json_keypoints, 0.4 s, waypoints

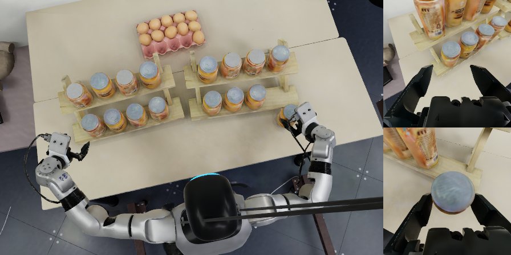R 289 -346 77, 70 32 -64, 42 -91 0, 63. L 302 361 172, 69 -38 -62, -48 -88 1, 74. Camera 12 48 1270, 24 -4 -97, -17 -99 0
{"right": {"points": [205.7, -384.6, 153.4, 271.9, -307.9, 76.9, 307.1, -383.4, 76.9]}, "left": {"points": [219.5, 406.4, 246.8, 279.2, 319.5, 172.8, 324.4, 401.7, 172.2]}}

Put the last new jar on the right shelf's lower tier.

{"right": {"points": [208.8, -386.4, 190.4, 284.6, -325.6, 117.0, 303.0, -363.1, 116.8]}, "left": {"points": [220.2, 405.5, 246.3, 280.0, 318.6, 172.2, 325.0, 401.2, 171.5]}}
